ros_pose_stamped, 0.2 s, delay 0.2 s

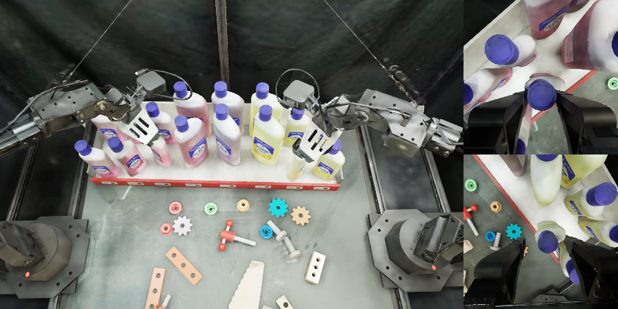R 207 -181 219, 22 29 -93, 79 -62 0, 53. L 262 193 187, 23 -22 -95, -67 -74 1, 29. Camera -140 -20 875, 44 1 -90, -1 -100 -2
right_pose: {position: {x: 0.2070, y: -0.1806, z: 0.2192}, orientation: {x: -0.883, y: -0.431, z: -0.165, w: 0.082}}
right_gripper: {position: 0.0527}
left_pose: {position: {x: 0.2617, y: 0.1925, z: 0.1874}, orientation: {x: 0.922, y: -0.353, z: 0.148, w: 0.061}}
left_gripper: {position: 0.0294}

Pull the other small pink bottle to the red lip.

right_pose: {position: {x: 0.2400, y: -0.1404, z: 0.2547}, orientation: {x: -0.873, y: -0.430, z: -0.204, w: 0.104}}
right_gripper: {position: 0.0538}
left_pose: {position: {x: 0.2284, y: 0.1910, z: 0.1959}, orientation: {x: 0.917, y: -0.360, z: 0.157, w: 0.066}}
left_gripper: {position: 0.0000}
